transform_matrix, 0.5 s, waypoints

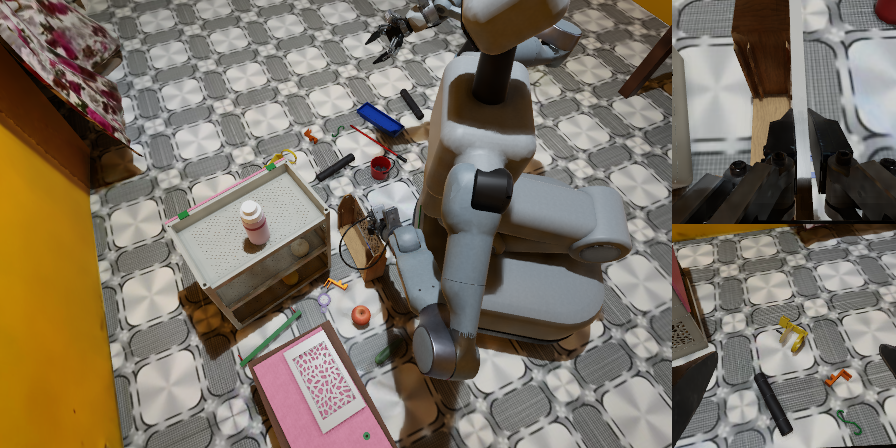R 302 -449 534, 77 31 -57, 39 -92 2, 101. L 213 16 211, 39 -59 -70, -84 -55 0, 9. Camera 208 707 1366, 9 -49 -87, -98 -18 0
right matrix: 0.515 0.385 0.766 0.302 0.236 -0.922 0.305 -0.449 0.824 0.023 -0.566 0.534; gripper: 0.101
left matrix: 0.383 -0.836 0.392 0.213 -0.591 -0.548 -0.592 0.016 0.710 -0.005 -0.704 0.211; gripper: 0.009

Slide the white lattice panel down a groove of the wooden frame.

left matrix: 0.383 -0.837 0.391 0.212 -0.589 -0.547 -0.595 0.014 0.712 -0.002 -0.702 0.200; gripper: 0.000
